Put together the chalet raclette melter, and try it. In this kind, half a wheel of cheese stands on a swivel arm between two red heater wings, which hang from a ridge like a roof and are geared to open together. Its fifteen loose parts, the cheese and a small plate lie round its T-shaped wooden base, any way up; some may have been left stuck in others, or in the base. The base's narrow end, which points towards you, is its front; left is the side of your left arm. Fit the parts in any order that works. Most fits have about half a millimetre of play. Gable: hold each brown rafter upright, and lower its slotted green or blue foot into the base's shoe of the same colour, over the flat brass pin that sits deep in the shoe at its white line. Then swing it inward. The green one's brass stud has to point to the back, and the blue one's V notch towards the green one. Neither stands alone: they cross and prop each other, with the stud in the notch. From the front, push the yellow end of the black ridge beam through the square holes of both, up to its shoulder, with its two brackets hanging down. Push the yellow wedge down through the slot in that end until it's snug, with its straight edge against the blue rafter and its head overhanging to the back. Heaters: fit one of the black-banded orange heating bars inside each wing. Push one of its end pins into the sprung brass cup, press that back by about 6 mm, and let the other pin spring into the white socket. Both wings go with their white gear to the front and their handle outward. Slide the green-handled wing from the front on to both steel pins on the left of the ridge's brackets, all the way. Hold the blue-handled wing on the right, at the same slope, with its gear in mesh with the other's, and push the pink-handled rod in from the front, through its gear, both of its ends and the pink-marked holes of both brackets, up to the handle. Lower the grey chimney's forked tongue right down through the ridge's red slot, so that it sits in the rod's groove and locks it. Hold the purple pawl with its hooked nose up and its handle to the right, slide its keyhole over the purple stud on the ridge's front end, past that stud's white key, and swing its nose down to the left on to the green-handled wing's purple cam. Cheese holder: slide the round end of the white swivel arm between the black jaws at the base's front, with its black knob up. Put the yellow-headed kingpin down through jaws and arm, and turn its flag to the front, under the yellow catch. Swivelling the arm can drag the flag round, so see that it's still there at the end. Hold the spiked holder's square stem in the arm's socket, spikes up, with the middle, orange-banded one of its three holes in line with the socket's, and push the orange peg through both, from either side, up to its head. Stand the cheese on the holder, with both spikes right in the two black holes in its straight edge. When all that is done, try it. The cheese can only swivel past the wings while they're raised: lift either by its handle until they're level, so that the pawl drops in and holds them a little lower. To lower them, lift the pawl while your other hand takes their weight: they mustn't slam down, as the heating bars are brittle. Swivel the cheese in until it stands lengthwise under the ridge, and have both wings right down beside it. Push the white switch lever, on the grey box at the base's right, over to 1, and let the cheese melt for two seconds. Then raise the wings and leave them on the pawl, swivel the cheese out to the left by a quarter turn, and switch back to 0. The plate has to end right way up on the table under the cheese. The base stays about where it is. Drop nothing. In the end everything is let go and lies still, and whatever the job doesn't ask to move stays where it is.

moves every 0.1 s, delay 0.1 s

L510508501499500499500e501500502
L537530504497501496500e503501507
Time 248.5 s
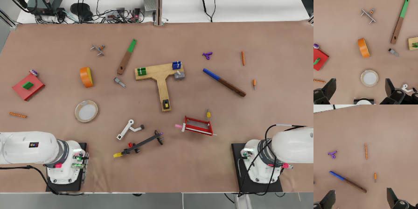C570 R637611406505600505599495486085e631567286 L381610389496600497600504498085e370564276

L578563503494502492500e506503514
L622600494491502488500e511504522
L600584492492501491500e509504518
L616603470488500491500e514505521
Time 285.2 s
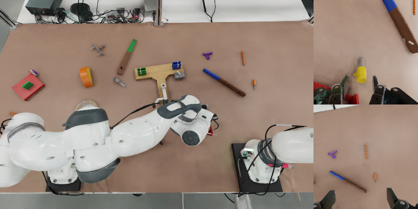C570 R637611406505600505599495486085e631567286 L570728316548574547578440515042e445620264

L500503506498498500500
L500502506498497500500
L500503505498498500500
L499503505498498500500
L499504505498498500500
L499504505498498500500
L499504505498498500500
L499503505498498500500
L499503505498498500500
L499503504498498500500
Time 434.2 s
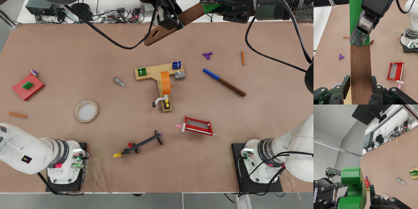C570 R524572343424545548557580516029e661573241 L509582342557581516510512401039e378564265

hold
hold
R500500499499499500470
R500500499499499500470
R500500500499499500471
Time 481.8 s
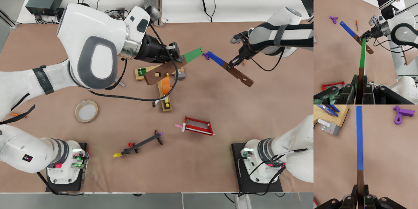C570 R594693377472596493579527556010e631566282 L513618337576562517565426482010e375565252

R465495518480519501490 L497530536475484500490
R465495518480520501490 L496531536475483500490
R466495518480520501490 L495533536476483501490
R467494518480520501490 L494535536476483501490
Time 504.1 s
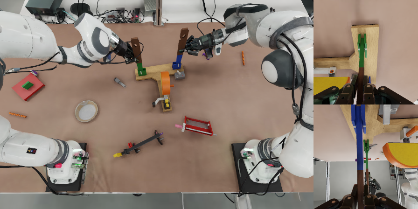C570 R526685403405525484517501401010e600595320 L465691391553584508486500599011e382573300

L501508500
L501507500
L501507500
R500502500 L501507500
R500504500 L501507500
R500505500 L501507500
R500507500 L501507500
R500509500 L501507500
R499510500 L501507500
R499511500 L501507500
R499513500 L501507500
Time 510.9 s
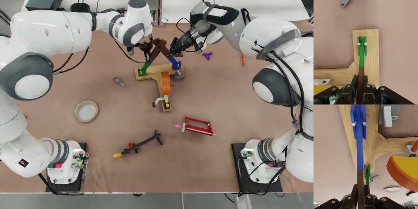C570 R508693401429569487518499402010e587592308 L481695393506600500485501599011e401586309

R500501499500501497490
R500501499500501497490
R500501499500501497490
R500500500500501499490
R500499500500500501490
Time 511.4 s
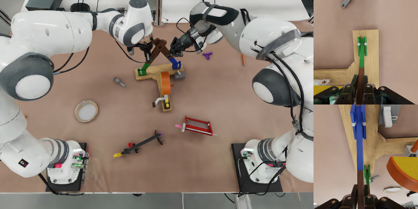C570 R508693401429569487518499402010e587592308 L481695393506600500485501599011e402586309

R500499500500499501522 L500502501500500500514
R500499500500499501522 L500502501500500500513
R500499500500499501522 L500502501500500500513
R500497501500500502513 L499501500500500500505
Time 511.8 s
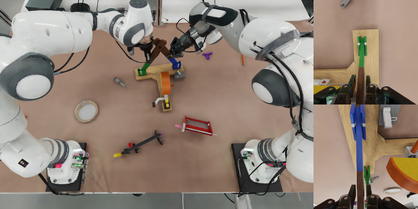C570 R508694400430570487518499402025e587592308 L482696393506600500485501599021e402586310

R500493502 L497499500
R500490503 L496497500
R500489503 L496497500
R500489503 L496497500
R500489503 L496497500
R500489503 L496497500
R500490502 L496497500
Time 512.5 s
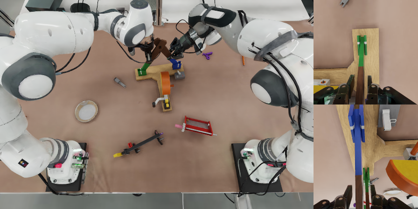C570 R508695400430570486518499402032e586593308 L482697393506600500485501599024e402587310

R500492501 L496497499
R499494500 L497497499
R499497499 L497497499
R499498499 L497497498
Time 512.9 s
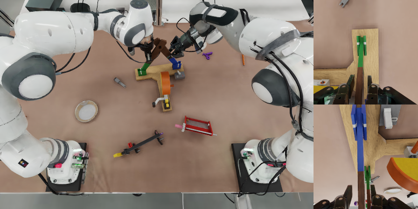C570 R509694401430570487518499402032e587592308 L482697394506600500485501599024e402587310

R499498499 L497497498
R507490500 L497490498
R514483502 L497483498
R525473503 L496471498
R534466503 L494462496
R540463501 L492456494
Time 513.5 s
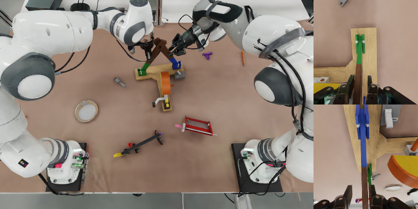C570 R512689403428569488517500401032e589590308 L483693395507600501485500599024e402586309

R542463499 L491454493
R530475495 L491454492
R518487492 L492456492
R508499490 L493469493
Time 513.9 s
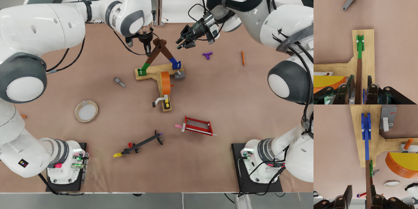C570 R522678406427567488517501401032e595585306 L482680395506600502485499599024e400583307

R503505491499499497500 L494482493
R514505491499498496500 L485491483496505500516
R525502490500499495500 L476495473495510499516
R538499489500499494500 L468494465494513499515
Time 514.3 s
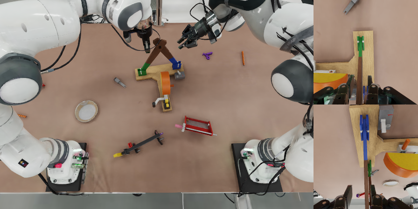C570 R524678405428568487517500402032e597584305 L481675395506600502487499599031e398581305

R547494488500499493500 L464492458494514498500
R548492487500499494500 L466491455494514497500
R548490485500499494500 L468491452493515496500
R549491484500500495500 L470493451493515496500
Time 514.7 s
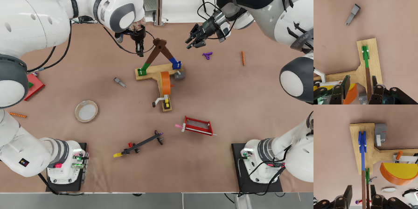C570 R537677405432573488518500402032e600581303 L472674389504600499500501600040e393577300

R548493484500500495500 L472495452493515496500
R548493485500499494500 L472496450493516496500
R549493485501499494500 L473497449493518496500
R547493486501499494500 L473497449493518496500
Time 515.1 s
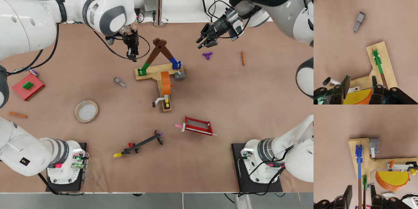C570 R551675403436576488517499401032e607576300 L465673379505600494516506599040e388572294

R547493486501499495500 L473496449493518497500
R547492486501499495500 L474496449493518497500
R547492487501499495500 L475497450493518496500
R547492487501499494500 L477497450493518496500
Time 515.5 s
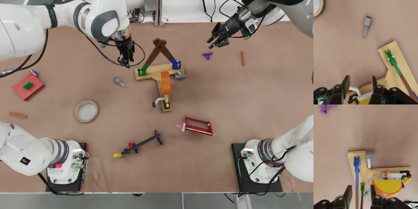C570 R565673401441580489517499401032e613573297 L458673369503599488534510594040e384568287

R547492487501499494500 L477498450493518496500
R545492487501499495500 L478498451493517496500
R545491487501499495500 L478499451493517496500
R546491487501499495500 L479499452493518496500
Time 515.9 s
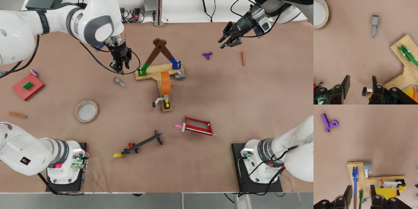C570 R580671399446583490517499401032e619570294 L452673359501599483550514585040e380566281

R545491487501499495500 L480499453493517496500
R531492489501499496500 L479500449493520495500
R516494491 L478500445492522495500
R505497493 L483499454494517496500
